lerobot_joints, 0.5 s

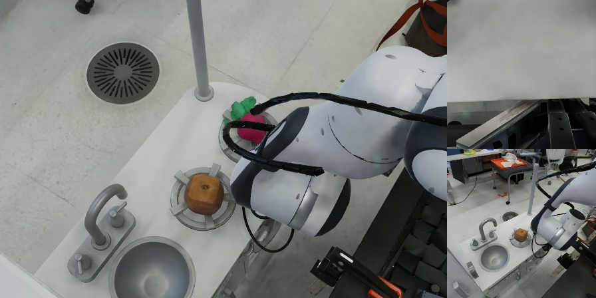R joints 0 94 7 -80 76 186 102, 493 -27 -46, 14 2 -99, 0 -100 -2, 1. Camera 363 382 1061, 25 -35 -90, -81 -59 0
{"j1.pos": -0.3, "j2.pos": 93.8, "j3.pos": 7.0, "j4.pos": -79.6, "j5.pos": 75.8, "j6.pos": 186.0, "j7.pos": 102.4, "grip.pos": 1}

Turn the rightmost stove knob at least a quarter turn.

{"j1.pos": -8.8, "j2.pos": 86.7, "j3.pos": 15.6, "j4.pos": -89.5, "j5.pos": 76.4, "j6.pos": 194.3, "j7.pos": 92.2, "grip.pos": 46}
